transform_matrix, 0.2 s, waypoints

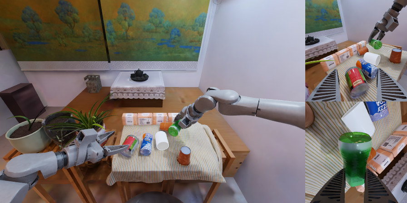R 494 -164 113, 51 17 -84, 52 72 46, 58. L 314 182 165, 70 -59 -40, -67 -73 -10, 107. Base. Camera -120 30 646, 86 -2 -51, -2 -100 1
right matrix: -0.682 0.523 0.511 0.494 0.677 0.715 0.172 -0.164 -0.276 0.463 -0.842 0.113; gripper: 0.058
left matrix: 0.237 -0.671 0.702 0.314 -0.341 -0.734 -0.587 0.182 0.910 -0.101 -0.403 0.165; gripper: 0.107
base: 0.000 0.000 0.000

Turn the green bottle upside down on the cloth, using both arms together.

right matrix: -0.644 0.519 0.562 0.489 0.750 0.572 0.331 -0.159 -0.150 0.635 -0.758 0.135; gripper: 0.054
left matrix: 0.072 -0.691 0.720 0.319 -0.365 -0.690 -0.625 0.142 0.928 -0.217 -0.302 0.174; gripper: 0.101
